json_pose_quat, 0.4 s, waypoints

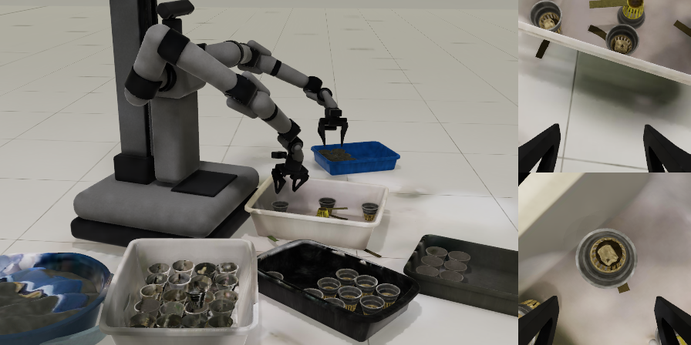R 289 213 117, -26 7 -96, 60 80 -10, 70. L 392 461 225, 20 -54 -82, -93 -36 1, 61. Camera 890 -1644 893, -33 88 -34, 94 35 0
{"right": {"position": [0.289, 0.213, 0.117], "rotation": [0.138, -0.320, -0.937, 0.007], "gripper": 0.070}, "left": {"position": [0.392, 0.461, 0.225], "rotation": [0.172, 0.788, -0.537, 0.246], "gripper": 0.061}}

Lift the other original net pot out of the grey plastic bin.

{"right": {"position": [0.267, 0.218, 0.050], "rotation": [0.142, -0.321, -0.937, 0.007], "gripper": 0.071}, "left": {"gripper": 0.062}}
